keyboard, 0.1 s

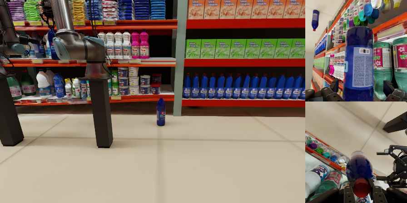R -843 -215 1401, -8 99 11, -86 -1 -52, 30. L -900 -82 1373, 83 17 53, -53 0 85, 87. Camera 644, 0 30 95, 100 0 0

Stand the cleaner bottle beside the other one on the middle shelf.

R> x30
